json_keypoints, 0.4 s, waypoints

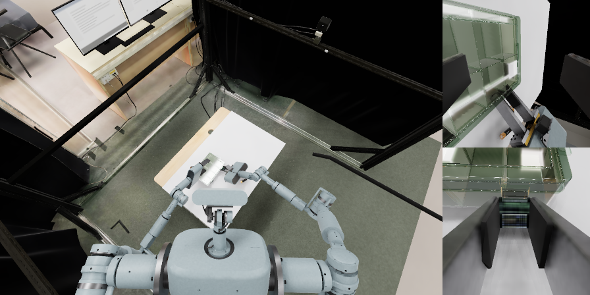R 564 -10 24, 41 59 -70, 82 -58 0, 25. L 560 108 100, 72 -49 -49, 39 -31 87, 87. Camera 61 -11 1350, 45 1 -89, 2 -100 -1
{"right": {"points": [514.6, -80.4, 107.6, 545.6, 3.0, 23.9, 582.5, -23.0, 23.9]}, "left": {"points": [473.4, 166.6, 159.3, 580.5, 91.5, 147.2, 539.2, 124.2, 53.7]}}

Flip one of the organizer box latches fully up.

{"right": {"points": [532.0, -54.1, 139.3, 547.6, 1.5, 32.3, 580.0, -21.5, 32.4]}, "left": {"points": [473.3, 167.1, 158.7, 580.4, 91.9, 145.2, 537.9, 125.1, 52.1]}}
